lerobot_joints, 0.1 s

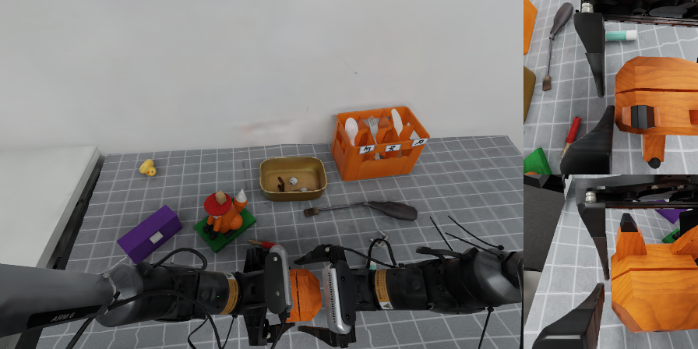R joints 38 102 -23 -52 -44 -7, 189 -15 89, 15 80 -59, 97 1 26, 99. L joints -41 93 -26 58 -23 -15, 189 19 89, 20 -65 -73, -97 -2 -24, 82. Camera 11 42 616, 66 2 -75, -1 -100 -3
{"right_j1.pos": 38.3, "right_j2.pos": 101.7, "right_j3.pos": -22.9, "right_j4.pos": -51.6, "right_j5.pos": -43.7, "right_j6.pos": -6.7, "right_grip.pos": 99, "left_j1.pos": -41.0, "left_j2.pos": 93.5, "left_j3.pos": -26.4, "left_j4.pos": 58.0, "left_j5.pos": -23.3, "left_j6.pos": -15.4, "left_grip.pos": 82}

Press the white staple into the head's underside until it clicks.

{"right_j1.pos": 30.8, "right_j2.pos": 93.9, "right_j3.pos": -19.1, "right_j4.pos": -63.2, "right_j5.pos": -41.7, "right_j6.pos": 0.5, "right_grip.pos": 100, "left_j1.pos": -40.7, "left_j2.pos": 93.7, "left_j3.pos": -25.9, "left_j4.pos": 58.2, "left_j5.pos": -23.2, "left_j6.pos": -15.0, "left_grip.pos": 41}
